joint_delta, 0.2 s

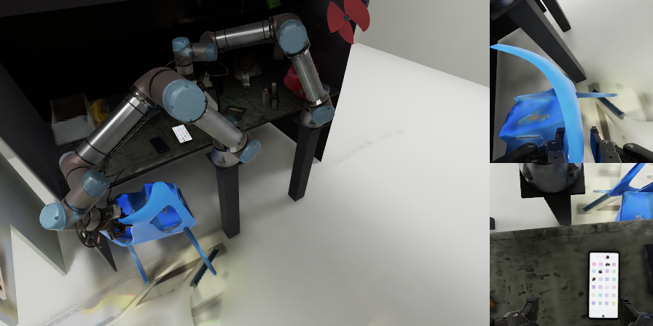R joints 146 -61 73 -102 -90 61, 278 341 200, 0 0 -100, 8 100 0, 88. L joints 187 -53 82 -87 -101 30, -149 831 46, 27 -49 -83, -89 21 -41, 31. Camera -885 761 917, 61 -40 -69, -55 -84 0

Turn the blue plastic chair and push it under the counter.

L482500504495495493489
